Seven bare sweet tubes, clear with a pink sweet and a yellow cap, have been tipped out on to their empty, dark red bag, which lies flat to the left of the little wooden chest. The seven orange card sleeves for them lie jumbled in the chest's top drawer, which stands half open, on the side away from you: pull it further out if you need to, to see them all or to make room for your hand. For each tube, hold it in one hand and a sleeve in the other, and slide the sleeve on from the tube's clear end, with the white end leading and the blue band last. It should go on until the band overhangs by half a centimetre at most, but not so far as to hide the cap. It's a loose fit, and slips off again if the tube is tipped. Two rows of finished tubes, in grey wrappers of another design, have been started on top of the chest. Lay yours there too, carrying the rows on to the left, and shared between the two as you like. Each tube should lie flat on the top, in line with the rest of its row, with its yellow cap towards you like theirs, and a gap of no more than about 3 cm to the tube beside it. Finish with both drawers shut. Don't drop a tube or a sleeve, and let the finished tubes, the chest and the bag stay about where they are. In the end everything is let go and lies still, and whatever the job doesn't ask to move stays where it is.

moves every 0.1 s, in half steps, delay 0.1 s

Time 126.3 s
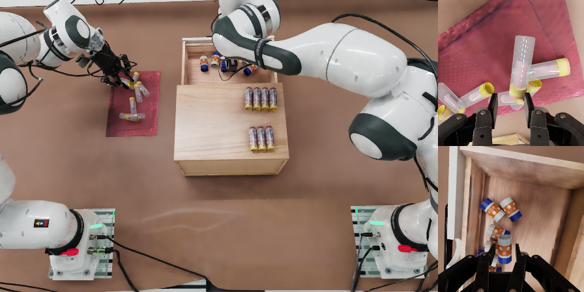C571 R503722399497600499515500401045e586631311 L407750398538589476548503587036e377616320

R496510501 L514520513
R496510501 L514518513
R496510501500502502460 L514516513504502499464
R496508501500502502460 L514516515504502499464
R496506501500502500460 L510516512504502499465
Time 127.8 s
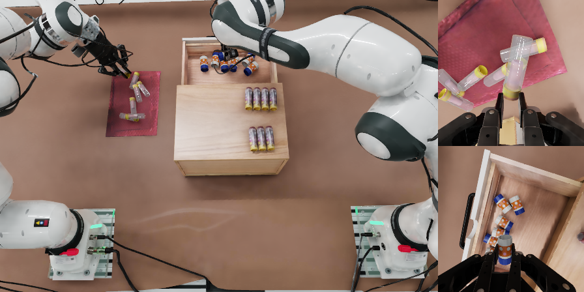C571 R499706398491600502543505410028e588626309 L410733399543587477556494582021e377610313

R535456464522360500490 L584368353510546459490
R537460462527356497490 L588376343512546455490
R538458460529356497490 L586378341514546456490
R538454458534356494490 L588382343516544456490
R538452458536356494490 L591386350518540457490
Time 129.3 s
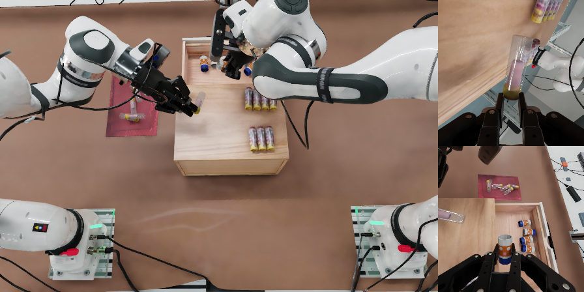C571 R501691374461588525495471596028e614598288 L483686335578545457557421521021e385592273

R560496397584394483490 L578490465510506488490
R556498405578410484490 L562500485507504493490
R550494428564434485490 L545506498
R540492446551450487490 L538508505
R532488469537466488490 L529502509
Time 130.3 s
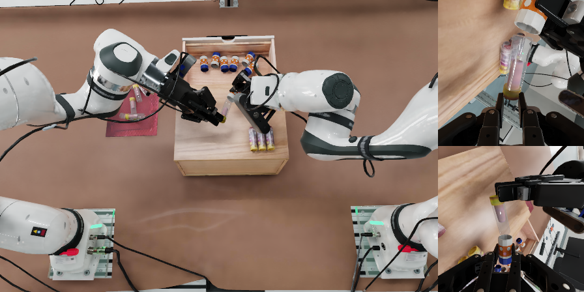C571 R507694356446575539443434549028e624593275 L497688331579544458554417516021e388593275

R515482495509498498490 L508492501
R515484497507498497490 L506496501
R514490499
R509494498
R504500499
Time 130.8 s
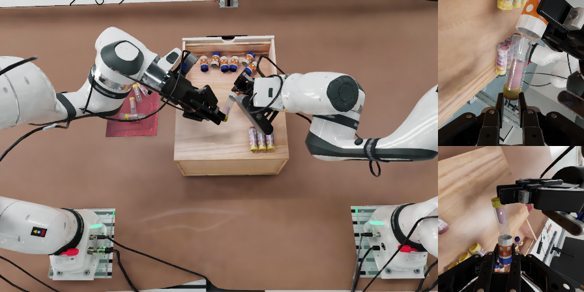C571 R509691356446574541442433546028e626592273 L498687331579543457553417515021e388593276

hold
R499504504
R497504504
R497504504
R497502504
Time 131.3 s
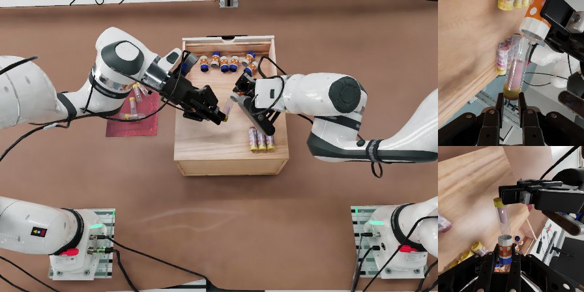C571 R509691355447574541441433545028e626592273 L498687331579543457553417515021e388593276

R495502503
R495500503
R494500501
R494500501
R492502499
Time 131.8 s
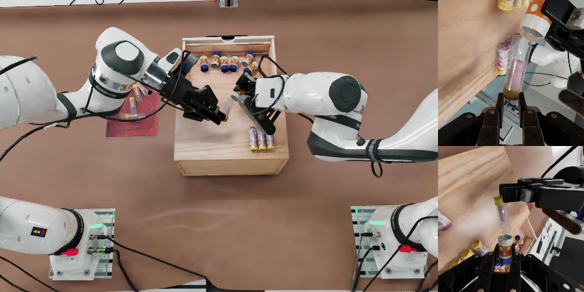C571 R510691356447574541441433545028e626592273 L498687331579543457553417515021e388593276

R492502499
R494502501
R494502501
R495500503
R495500503
R495502503
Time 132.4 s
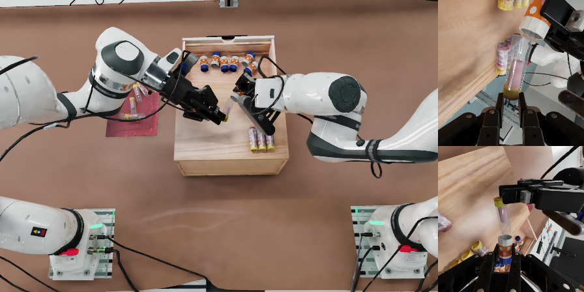C571 R509691356447574541441433545028e626592273 L498687331579543457553417515021e388593276

R496502501
R496504501
R498502502
hold
hold
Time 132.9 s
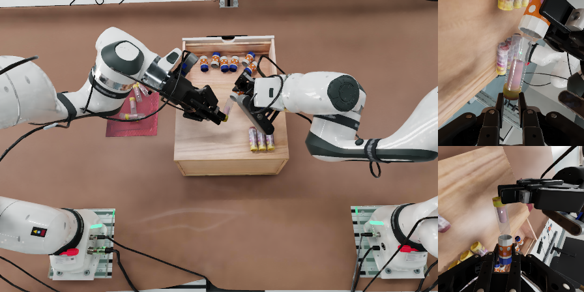C571 R509691356447574541441433546028e626592273 L498687331579543457553417515021e388593276

hold
hold
L497494504489504502490
L497490506479508504490
L497492508479508504490
L499498516486506501490
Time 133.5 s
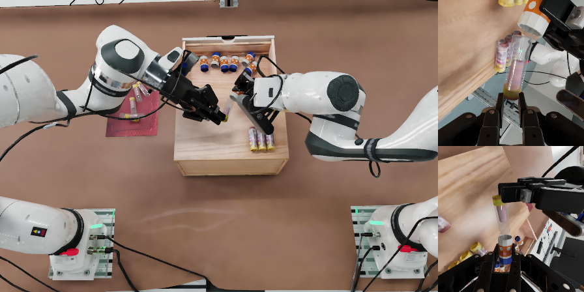C571 R509691356447574541441433546028e626592273 L498685331578542454555419520021e388594278

L505504519492506501490
L507506518494506499490
L508504514496506499490
L508504514496504499490
L507504516
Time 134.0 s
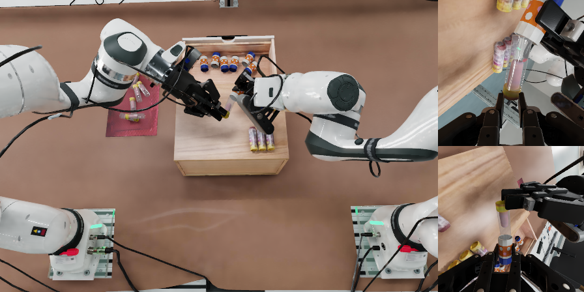C571 R509691356447574541441433546028e626592273 L499685334578541452555419521021e388595281

R497500495 L511506516
R495500493 L510506514
R496500491 L511506518
R496500491 L514506521
R496500491 L516506525
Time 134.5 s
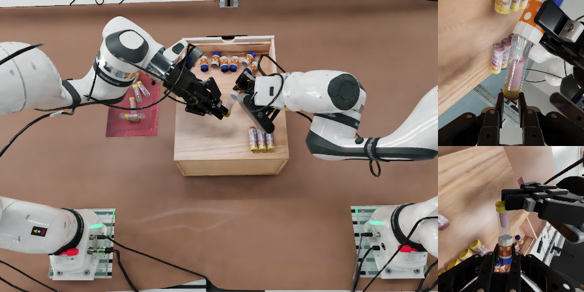C571 R509691357447574541441433546028e626592273 L500684334577541451556420521021e389595283

R496500491 L520504526
R497500493 L520504524
R497498495 L522500522
R497498495 L527494521
R495498493 L527494519503502496490
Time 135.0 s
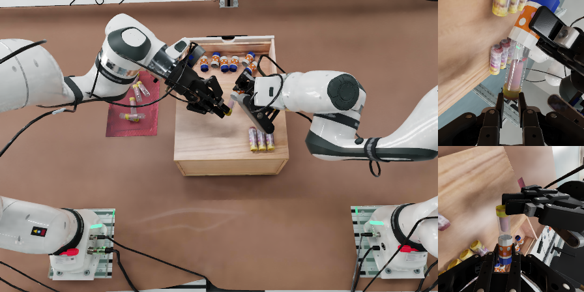C571 R509692357447575541441433546028e626592273 L501684335576541450557420521021e389596285

R495498493 L527492517505504495490
R495498493 L523496518510512490490
R495498493 L519500518515518484490
R495498493 L516504521518520481490
R495498493 L512508523518522479490
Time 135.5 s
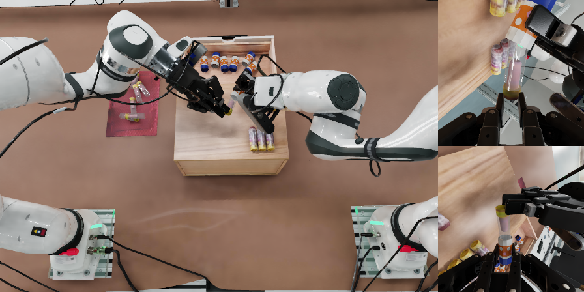C571 R509692357447575541441433546028e626592273 L501684335574542448556418513021e389596286

R495498493 L510510524518522477490
R495498493 L507510526516518481490
R495498493 L507512528516516481490
R495498493 L507512530518518481490
R495498493 L505514529518518481490
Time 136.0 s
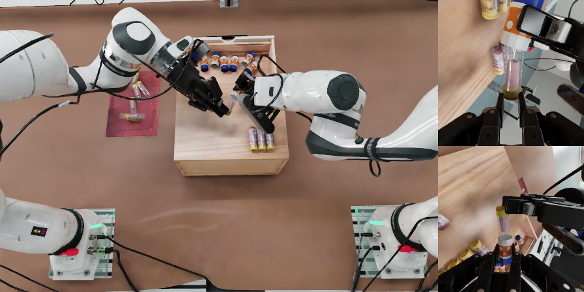C571 R509692357448575541441433546028e626592273 L500686336572541444550413499020e390598291

R495498493 L504514531518518481490
R495498493 L504512531518518481490
R495498493 L502512531518518481490
R495498495 L502512531518520481490
L501508527511514484490
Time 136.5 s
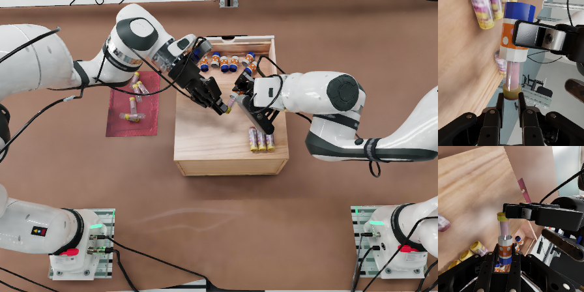C571 R508691355447574540441433545028e626592273 L499688339569542441541410485020e391600295

R504500503 L502508525508514487490
R510502510 L502510521506514489490
R512502512 L501510518508512489490
R512502512 L503510519506510491490
R510502510 L505508519503508492490
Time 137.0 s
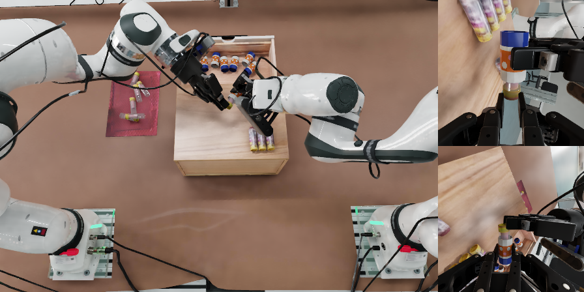C571 R508691355446574540441433545028e626592273 L500689343569541440537409480020e391603300

R507502505 L505508519503508494490
R506502503 L505508517503506494490
L503508515503506496490
L502508511503506496490
R501502496 L500508510503506496490
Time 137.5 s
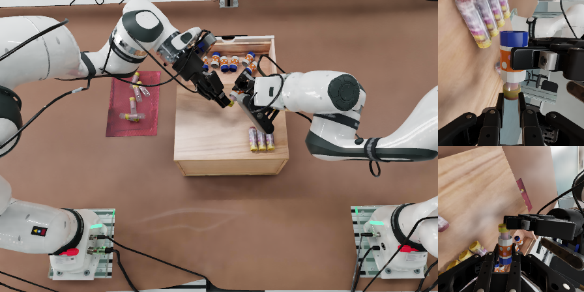C571 R509691356447574541442433546028e626592273 L501689344568541439536409479020e392604302

R499502496 L501508508503504496490
R499502496 L501508508
R499502496 L499508506
R499502496 L499506506
R499500496 L499506506
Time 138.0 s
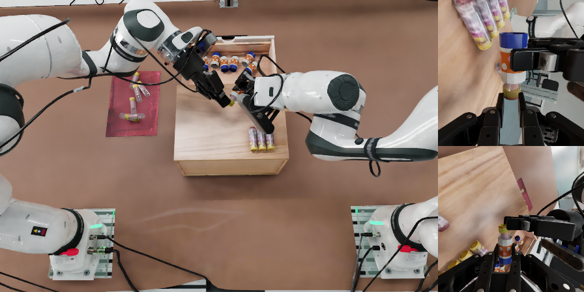C571 R509691356447574541441433546028e626592273 L502690345568540438534409478020e392605303

R497500495 L499504504
R497498495 L499502504
R497498495 L499502504
R498498498 L499502504
L497502504
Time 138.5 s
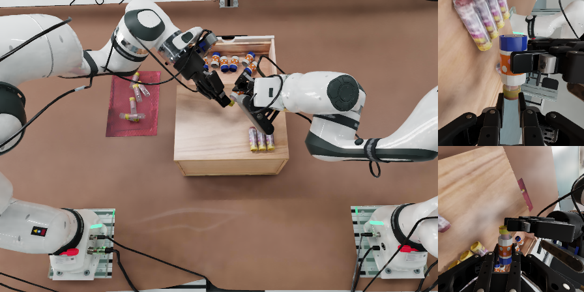C571 R509692356447575540441433546028e626592273 L502690345567540438533408477020e392605303

hold
hold
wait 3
L498502502500500500516
L498502502500500500515
L488498508500500500516
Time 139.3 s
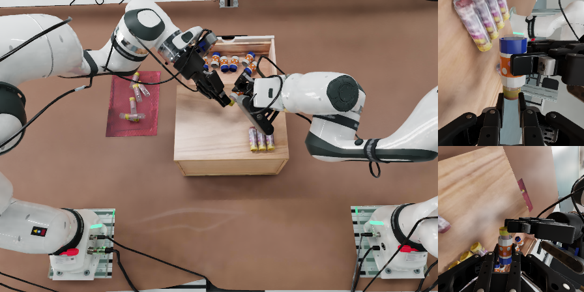C571 R508692356447574540441433546028e626592273 L501690346568540438533409477026e392605304

L482490511500500500509
R503502507499496492490 L456478516502502500500
R502506509497490481490 L433468522506506501500
R501514514493476458490 L393474519521512506500
R497516516489460439490 L363482515535518508500
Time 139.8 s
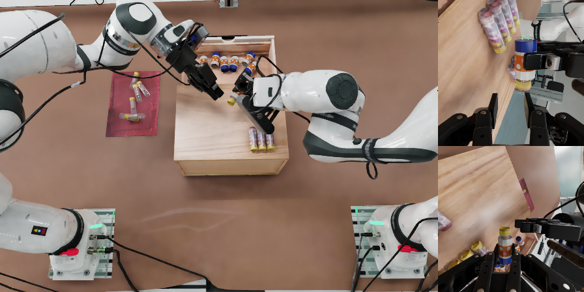C571 R510693356451579538435438544028e625592274 L492691354567546441536411471035e390604302

R486514520482448430490 L341494503548522513500
R475516524475440428490 L331502489556526516500
R466530528468436431490 L327514478560530519506
R462542532463436434490 L327522476561530521506
R458558529464446451490 L333538477561532523506
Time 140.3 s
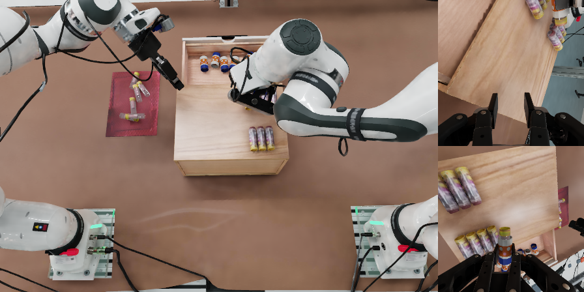C571 R514694359485597517404482521028e619595280 L459694362551572454536433435041e384598291

R455566522470458466490 L337550478560534525500
R461566511477472480490 L343568479558538529500
R469562500486482489490 L347582480555540531500
R479544494491488494490 L355594479551542532500
R485532491492492497490 L360602478547542533500
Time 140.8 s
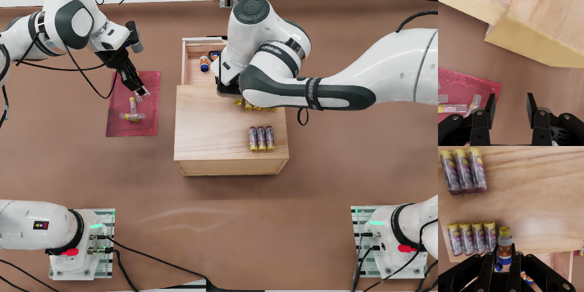C571 R510705363498600505400497508028e608602292 L428707366527594478526471408042e382593277

R487518494494492497490 L376608475541538532500
R487512495496492499490 L391610474533534530500
R486512497496492499490 L416610472524526525500
R486512497496492499490 L436608472517520519500
R486512497496492499490 L460598474510514512500
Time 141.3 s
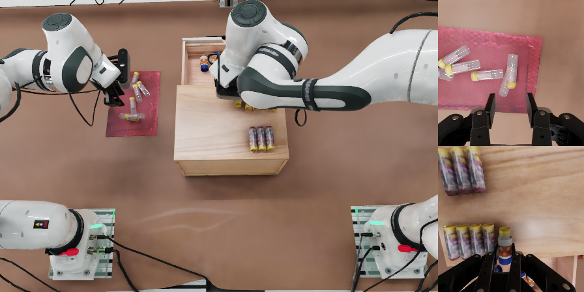C571 R510705362498600504400498508028e607603293 L408727367506600499508498400042e381592274

R486512497496492499490 L480590478505508507500
R486510497496494499514 L491574480499504504500
R488506500496496499506 L499560482
R494490501496502499507 L501540482
R498474500496508499500 L501526482
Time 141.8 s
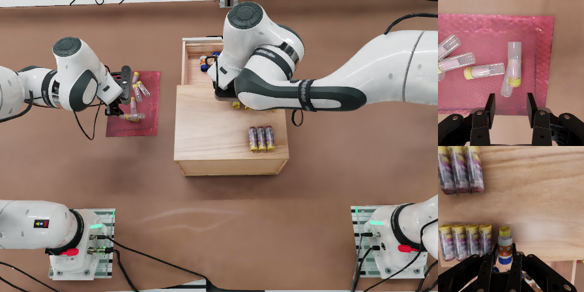C571 R508707362498600503400498504037e606604294 L405739367503600501503501400042e381594281

R504446501498524500500 L501514482
R506424501498538500500 L501508482
R511428508500570500500 L501506482
R516438515500596500500 L501506482
R522460522500620500500 L501506482
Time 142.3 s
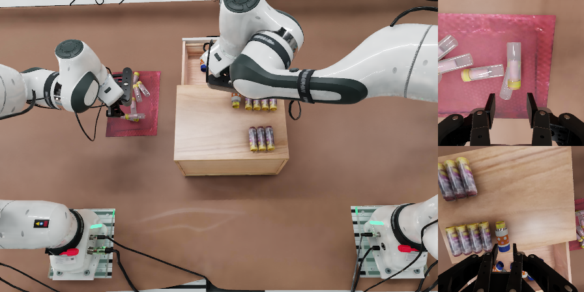C571 R507698365498600503405498531034e605604294 L406740366503600501503501400042e381594282

R523478529500634500500 L499506484
R522492535500642500511 L498504487
R517500538500644500511 L497500493
R515504541502646502511
R512504543502646502500
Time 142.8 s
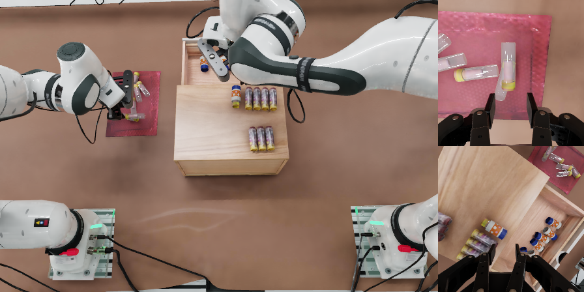C571 R511695372501600505464496593045e603606295 L405741364503600500505500400042e381594282

R512502543504646503500
R512500543504646503500
R511500541506646503500
R511502541506648503500
R511506539507648505500
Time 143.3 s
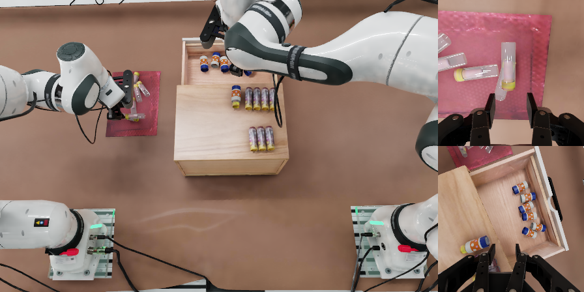C571 R513696381504600506561493579045e599610299 L405741364503600500505500400042e381594282

R513510539507646505500
R513514539507646505500
R514518537509646506500
R513520539509646506500
R511520539511648506500
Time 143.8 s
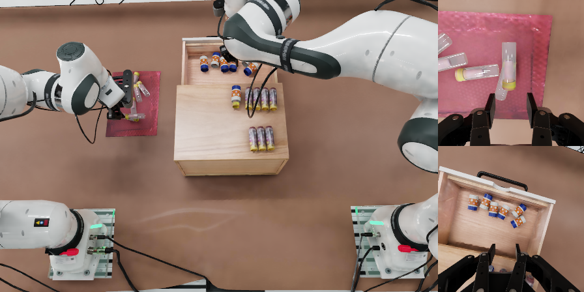C571 R515699387507600507600493507045e595613300 L405741365503600500505500400042e381594282

R511526539513640506500
R509532538513632506500
R510550534511606506500
R511566530509582506500
R512576525505552505500
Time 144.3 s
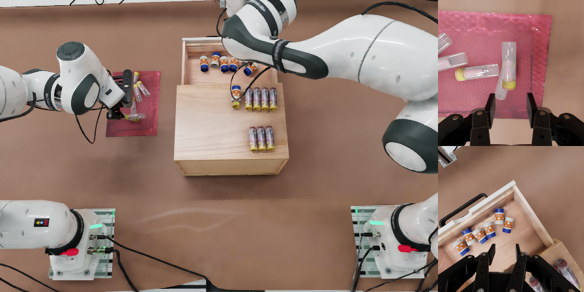C571 R516706393510599508577498437045e592617302 L405741365503600500505500400042e381594282

R515580519503532505500
R516568511502520502500
R519552506502514502500
R518530501502512502500
R516516499501512504500
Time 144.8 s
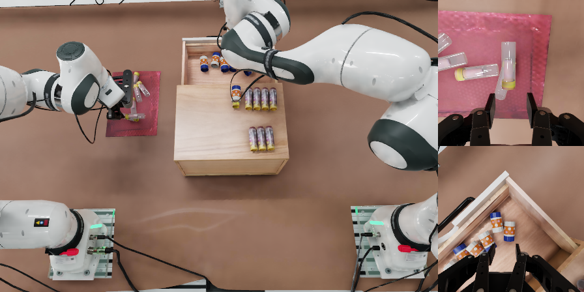C571 R517719395510599509571499430045e589621304 L405741365503600500505500400042e381594282

R516506499499512504500
R517502497499510504500
R517502497499510504500
R517502497500510502500
R517502497500510502500
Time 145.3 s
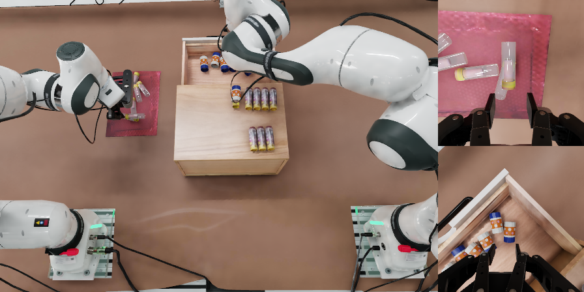C571 R517720396510599509570499429045e589621304 L405741365503600500505500400042e381594282

R515500497500508502500
R511496496
R509492494
R505490493
R503492492
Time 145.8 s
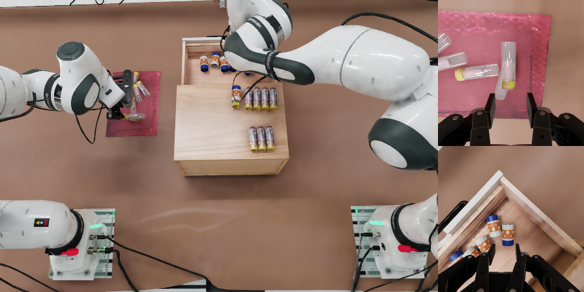C571 R519720396510599508567500426045e589620304 L405741364503600500505500400042e381594282

R499496494
R497500495
R496504497
R496504499
R498504502
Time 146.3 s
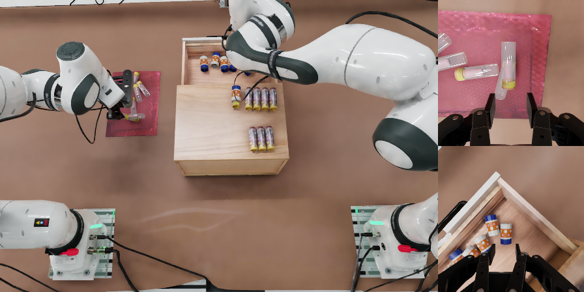C571 R519719395509599508567500426045e590619303 L405741364503600500505500400042e381594282

R497502504
R499500504
R499500506
R499500506
R499500506
R499500504
R499500504
R497500504
R497500504
R497500504
R499512504500498500495 L500512500
R501522506500498500495 L500524500
R503536507500498500495 L502536500
R505550507 L503546505
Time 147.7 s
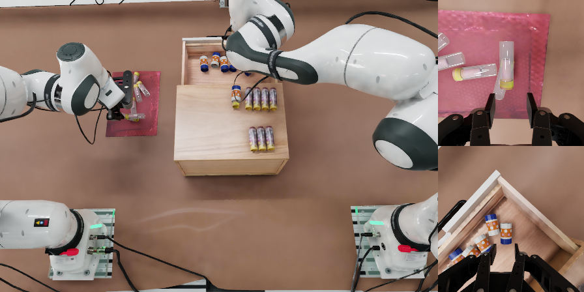C571 R519721395509599508567500426040e590620304 L405742363502600499504499400042e381594283

R505554505 L504554509
R506552503 L506558511
R506542501 L506556513
R504532499 L506554513
R505522497 L505548515
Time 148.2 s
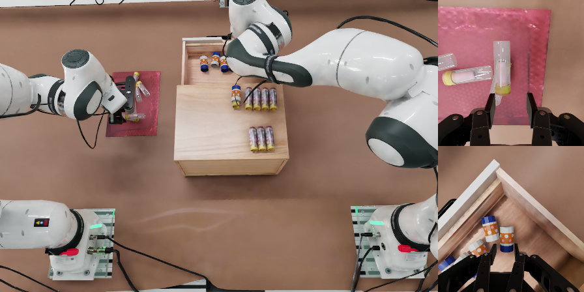C571 R519728397509599508567500426040e589622305 L405748363502600499503499400042e381596287

R503514496 L507542516
R503510496 L507536516
R503508496 L507532516
R503510496 L507528518
R503510496 L507526518
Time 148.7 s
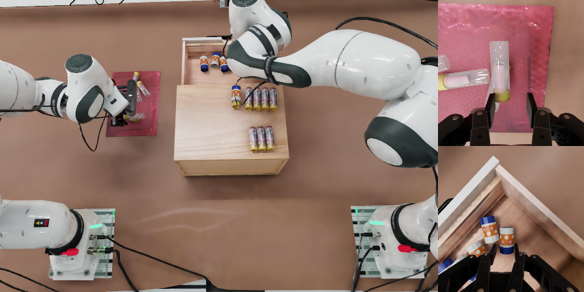C571 R519729397509599508567500426040e589622305 L405752362502600499503499400042e381597291

R503508496 L507524518
R503506496 L507522518
R500504498 L507520518
L507520518
R500500500500498500460 L507518516500498498460
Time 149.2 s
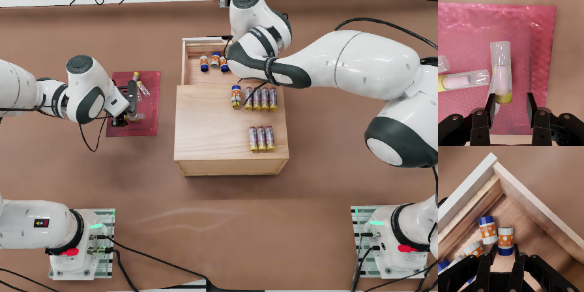C571 R520730396509599508568500427040e589622305 L405753363502600500504500400041e381598293

R500498500500498500460 L506514513500500498460
R500498500500500500460 L502508509500500500460
R500500500500500500471 L501502504500500500474
R500490498500500500471 L500500500500500500479
R498480498500500500471 L500500500500500500479
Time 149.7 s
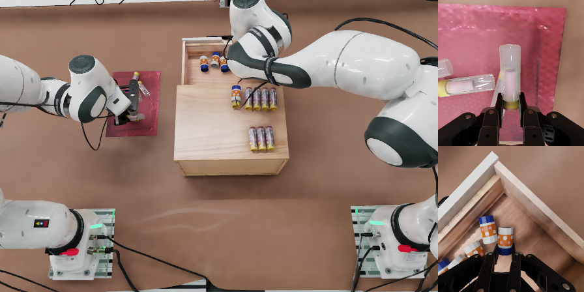C571 R519730396509599508568500427028e589622305 L406755365502600500504500400022e381599295

R497448495 L500490500500500500479
R493416493 L500480500
R490376486500494500490 L498452498
R489350480498486498490 L499424496
R491358472498456498490 L505380485497494495490
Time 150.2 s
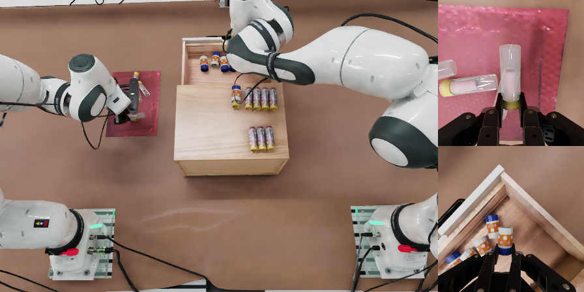C571 R517719396507599508570501429028e591619304 L406753366502600501504500400022e381598292

R491378470498428498490 L513344474494488491490
R496412469500396498490 L546324449482466476490
R500436467505376497490 L573320426474444463490
R508452467509364496490 L600326409462428452490
R512456468513360494490 L618336402453420449490
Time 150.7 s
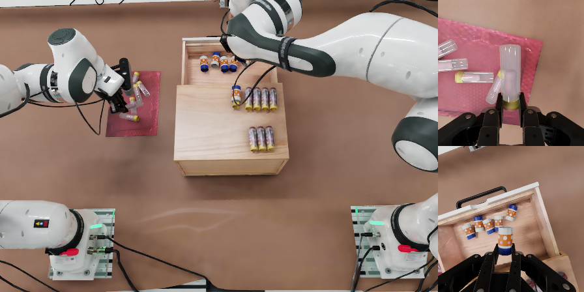C571 R512702391497600509599504487028e597612300 L415727361518598490530485406022e381593274

R512456466518358493490 L628348403444418451490
R513452464521358494490 L635356409438420452490
R511452463525358495490 L644366415433426455490
R511454461530358493490 L651374418428430458490
R508460455538360495490 L659386421426438462490
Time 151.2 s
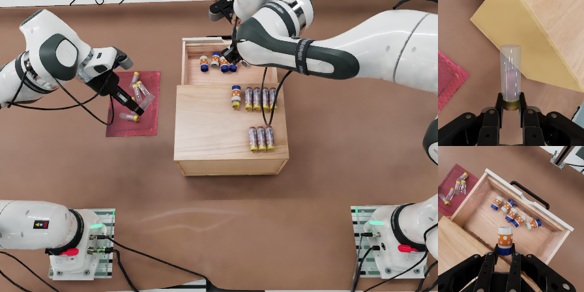C571 R509695385485598512568502573028e604606297 L439703345553580472562442447022e381591261

R505464448543360498490 L665396423425442464490
R502474435553362502490 L668408427427450468490
R502480425558364505490 L669420433428458471490
R498488412568368508490 L653442445440468475490
R497494406565382510490 L638458458451476479490
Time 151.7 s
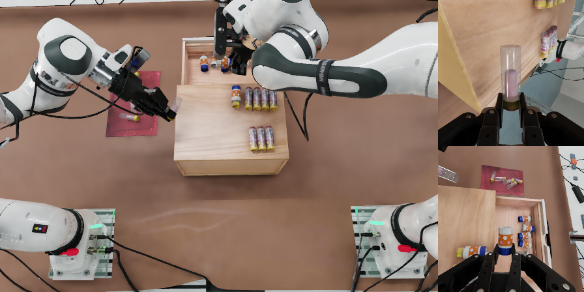C571 R503691377464591521485472595028e613599289 L468688333575555462560420502022e381591261

R507496420553414508490 L592470476468486484490
R507498426552428507490 L574482493482492487490
R502496431551432509490 L566488508492494488490
R499494439547442509490 L563490512496494489490
R500494445542452506490 L559492509499496492490
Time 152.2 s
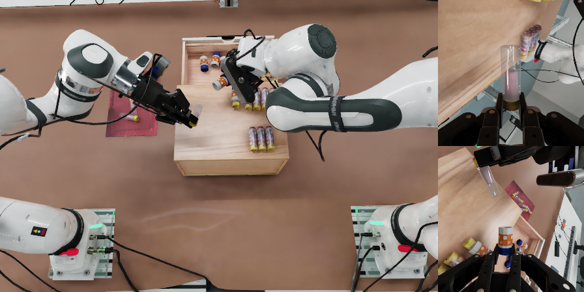C571 R499693364443578527445439558028e618595281 L481688330578546459556419516022e383592267

R502490458530468503490 L548488507499496492490
R503486470520480502490 L540484505499496492490
R504482480510490500490 L530480505502494490490
R505480487506494499490 L526478503502494490490
R505480487 L522478502502496490490
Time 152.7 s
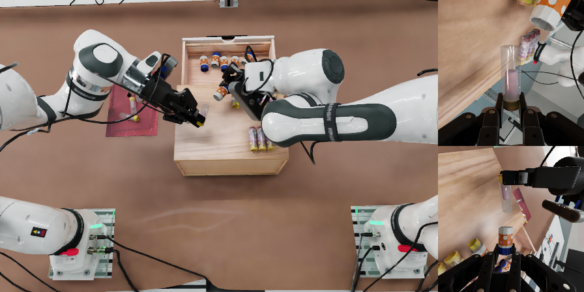C571 R499694361439574529440434545028e618595280 L483689331578546458557419517022e384592270

R505482487 L522480500502496490490
R505482487 L522480500502496490490
R505484487 L522480500502496490490
R506490491 L518482499503496492490
R505496495 L510488500503498494490
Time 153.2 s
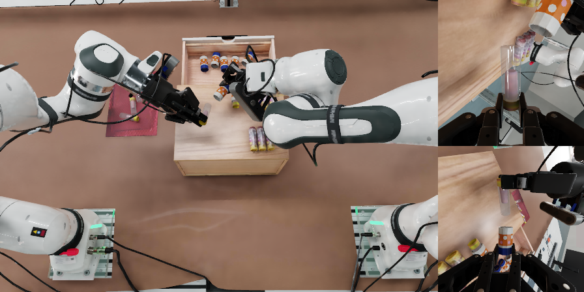C571 R499691360439573529440433543028e619594278 L486688331580544459554418518022e385592270

R502502498 L502492500
R500506500 L496496501
R498504500 L494496501
R496502501 L494498501
R496502501 L494498499
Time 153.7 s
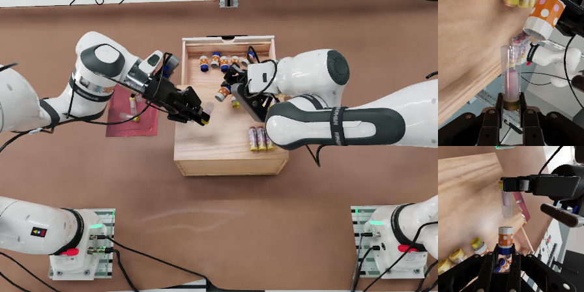C571 R500691359439574529439433542028e620594277 L487687331581543460553417518022e385592270

R496500501 L497498495
R496500501 L497498493
R496500501 L497498493
R496500501 L497500495
R496500501 L497502495
